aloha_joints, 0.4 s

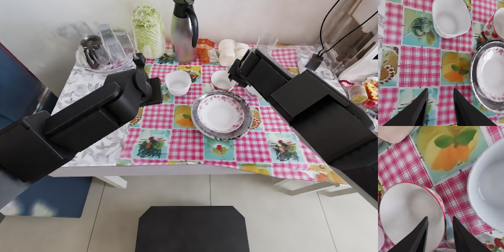R joints -49 10 43 -47 -66 -45 48, 733 -177 71, 37 8 -93, -47 -85 -26, 33. L joints 36 -30 -56 107 58 59 -58, 570 127 163, 47 -23 -85, 0 -97 26, 34. Torso joints 40. Base. Camera 218 25 591, 50 -1 -87, 0 -100 1
[0.636, -0.531, -0.986, 1.863, 1.017, 1.028, -1.013, 0.34, -0.850, 0.181, 0.751, -0.814, -1.145, -0.793, 0.837, 0.33, 0.040, 0.000, 0.000, 0.000]

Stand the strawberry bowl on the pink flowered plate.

[0.636, -0.531, -0.986, 1.863, 1.017, 1.028, -1.013, 0.34, -0.850, 0.169, 0.751, -0.783, -1.145, -0.788, 0.830, 0.34, 0.040, 0.000, 0.000, 0.000]
